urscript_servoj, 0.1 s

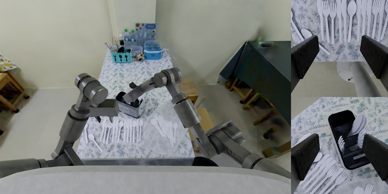R joints 147 -108 -112 -59 20 79 -12, 602 90 237, 44 46 -77, 71 -70 -1, 57. L joints -112 -106 131 -112 3 134 -42, 448 211 211, 13 0 -99, 0 -100 0, 57. Torso joints 333. Base. Head 0 49. Camera 61 2 842, 66 0 -75, 0 -100 0
servoj([2.5696, -1.8771, -1.9604, -1.0319, 0.3549, 1.3727, -0.2162]) # right
rq_move(100) # right
servoj([-1.9581, -1.8557, 2.2907, -1.9635, 0.0589, 2.3436, -0.7245]) # left
rq_move(101) # left
set_torso([0.333])
set_base([0.000, 0.000, 0.0000])
set_head([-0.0001, 0.8486])

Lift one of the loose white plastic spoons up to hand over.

set_base([0.010, -0.004, 0.0000])
set_head([0.0000, 0.8474])
